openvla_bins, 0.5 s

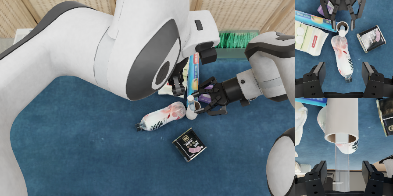R 176 18 764, -82 35 46, 18 91 -36, 49. L 70 -48 535, 22 31 92, 18 92 -35, 49. Camera 860, 1 -36 -93

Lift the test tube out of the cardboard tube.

120 132 133 128 127 129 14 128 128 128 128 128 128 150
